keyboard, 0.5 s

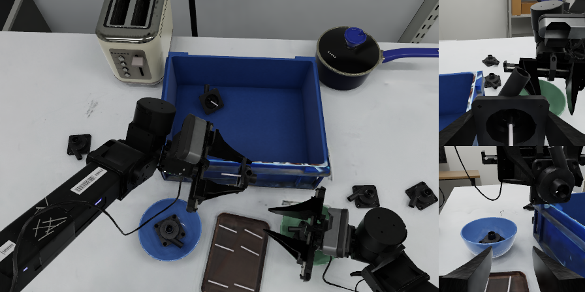R 97 641 162, -95 9 29, 29 1 96, 39. L 37 585 232, 96 25 -15, -16 0 -99, 53. Camera 776, 0 90 44, 100 0 0

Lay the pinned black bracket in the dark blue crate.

R> a19 f34 s20 k4 e1 l14 x12 L> d19 f3 w61 k3 q12 j6 x41
